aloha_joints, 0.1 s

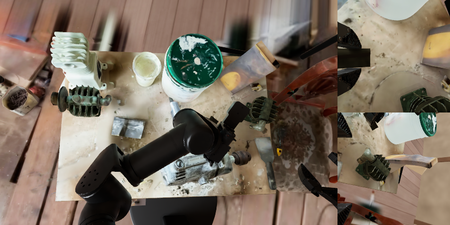R joints 59 -8 -46 -160 -28 45 32, 258 -322 234, 77 25 -59, 29 -96 -3, 105. L joints -38 17 -60 -98 94 63 65, 376 -61 67, 33 -23 -92, -58 -82 0, 36. Camera 288 199 859, 17 -12 -98, -1 -99 12
[-0.668, 0.300, -1.041, -1.703, 1.646, 1.093, 1.131, 0.34, 1.032, -0.139, -0.807, -2.793, -0.494, 0.783, 0.561, 1.00]

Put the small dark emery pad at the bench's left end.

[-0.687, 0.383, -0.996, -1.794, 1.745, 1.153, 1.154, 0.00, 1.032, -0.139, -0.807, -2.793, -0.494, 0.783, 0.561, 1.00]
